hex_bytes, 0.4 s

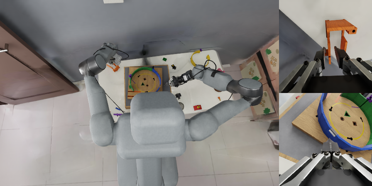R 197 1171 440, -71 71 -4, -41 -36 84, 0. L -244 1248 693, -11 97 22, -52 13 -84, 22. Camera 1316, 0 95 31, 100 0 0

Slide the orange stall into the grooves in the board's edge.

8078007FF800800800FFF8057FA8BF8038017F7C63
